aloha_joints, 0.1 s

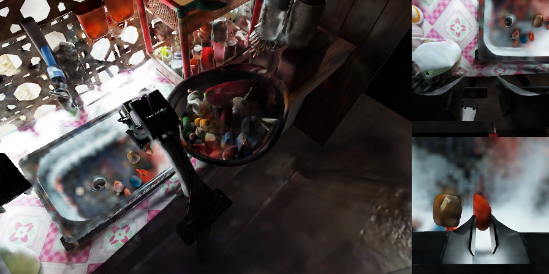R joints -8 135 79 -19 -3 -6, 419 -263 -96, 27 1 -96, -3 -100 -2, 23. L joints -14 87 110 -87 -6 -12, 280 152 311, 45 0 -90, 0 -100 0, 59. Camera -199 -4 941, 38 -39 -84, -70 -71 2
[-0.237, 1.524, 1.928, -1.520, -0.100, -0.212, 0.68, -0.136, 2.353, 1.373, -0.326, -0.046, -0.097, 0.26]

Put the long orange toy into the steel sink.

[-0.237, 1.524, 1.928, -1.520, -0.100, -0.212, 0.67, -0.142, 2.374, 1.397, -0.251, -0.036, -0.106, 0.44]
